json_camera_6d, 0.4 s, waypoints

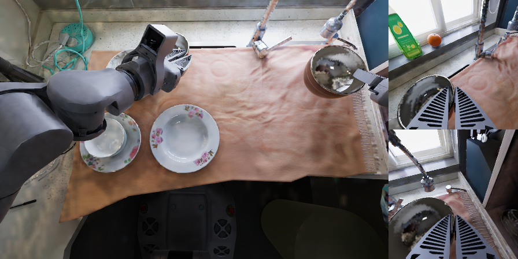R 448 -148 450, 13 -55 82, 96 28 3, 9. L -25 -212 487, 40 -53 75, 80 59 -1, 12. Camera 516, -2 -24 -97
{"right": {"position": [0.448, -0.148, 0.450], "rotation": [0.251, -0.786, -0.565, 0.959, 0.283, 0.033], "gripper": 0.009}, "left": {"position": [-0.025, -0.212, 0.487], "rotation": [0.439, -0.604, -0.665, 0.805, 0.594, -0.008], "gripper": 0.012}}

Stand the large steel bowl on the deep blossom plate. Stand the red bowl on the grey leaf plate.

{"right": {"position": [0.305, -0.109, 0.443], "rotation": [0.070, -0.837, -0.543, 0.995, 0.022, 0.094], "gripper": 0.000}, "left": {"position": [-0.082, -0.198, 0.486], "rotation": [0.439, -0.605, -0.664, 0.805, 0.593, -0.009], "gripper": 0.000}}
